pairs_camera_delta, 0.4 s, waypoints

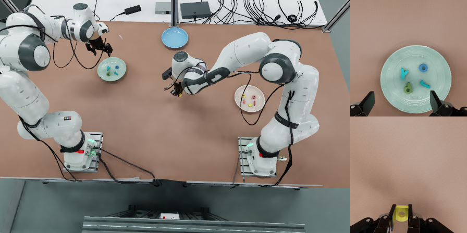R 27 -145 1285, -1 40 92, 71 -64 28, 23. L -464 -393 1294, -1 38 92, 99 12 -3, 89. Camera 1198, 1 -38 -93

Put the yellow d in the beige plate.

R: position x=+160 y=-8 z=-9 rotation rx=+1.2 ry=-6.0 rz=-13.4 grip=-23 | L: position x=-1 y=-3 z=+5 rotation rx=+0.1 ry=+0.0 rz=-0.4 grip=+1
